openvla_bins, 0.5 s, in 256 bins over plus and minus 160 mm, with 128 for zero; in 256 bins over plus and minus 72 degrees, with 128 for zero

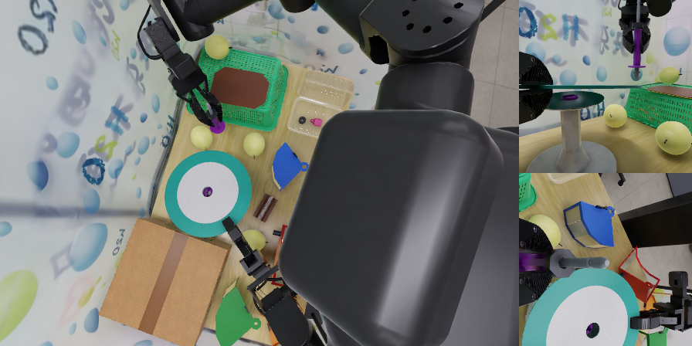R -126 -149 760, 43 68 60, -80 60 -10, 18. L -89 141 775, -58 -76 30, 10 29 95, 4. Camera 973, 0 -16 -99

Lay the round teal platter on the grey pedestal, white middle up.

128 128 128 128 128 128 0 127 129 134 128 128 128 0
